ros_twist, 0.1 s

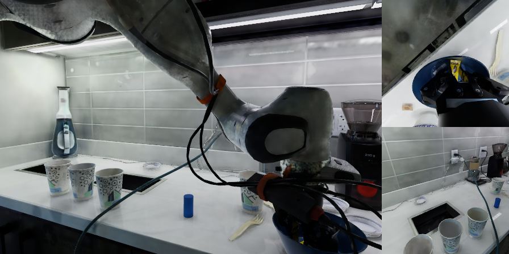R 694 -155 18, 14 6 -99, 5 100 7, 24. Camera 254 -402 327, 52 85 -10, 85 -53 0

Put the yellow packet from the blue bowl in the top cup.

twist: {linear: {x: 0.000, y: 0.000, z: 0.000}, angular: {x: 0.00, y: 0.00, z: 0.00}}
gripper: {position: 0.000}
